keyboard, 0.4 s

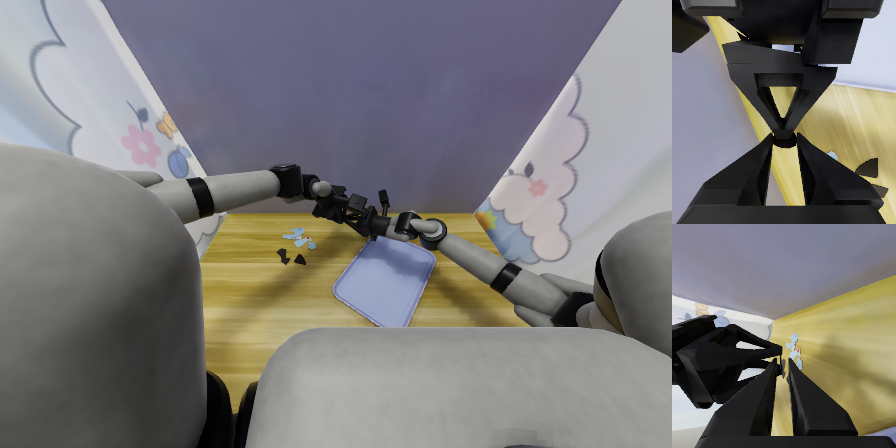R 32 456 458, -83 25 49, 39 90 20, 14. L 12 450 461, 39 90 19, -39 35 -85, 29. Base. Camera 560, 0 72 69, 100 1 0

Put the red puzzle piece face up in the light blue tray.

R> a1 r1 x14 L> x5
